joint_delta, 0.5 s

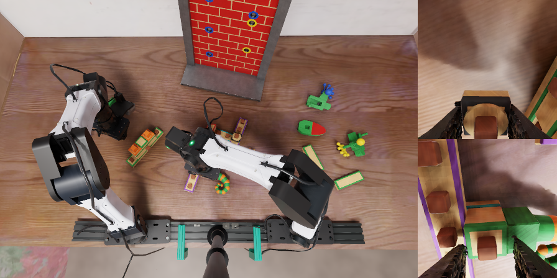R joints 59 109 78 -60 0 77, 184 39 61, -2 -3 -100, -34 -94 4, 35. L joints 13 107 74 -61 1 38, 310 330 58, -6 -1 -100, -40 -91 3, 30. Camera 0 21 873, 34 1 -94, 0 -100 -1

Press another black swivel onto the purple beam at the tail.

R464445572382498560501 L392429537430504599489
